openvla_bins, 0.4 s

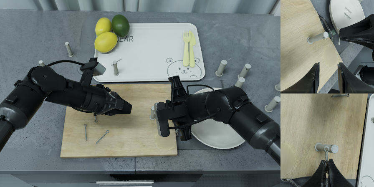R 65 46 677, -45 13 88, -21 -98 3, 2. L -39 36 639, 76 26 60, 61 4 -79, 19. Camera 705, -1 -51 -86

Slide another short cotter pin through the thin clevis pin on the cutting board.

119 128 120 149 117 107 0 132 130 129 125 129 129 49
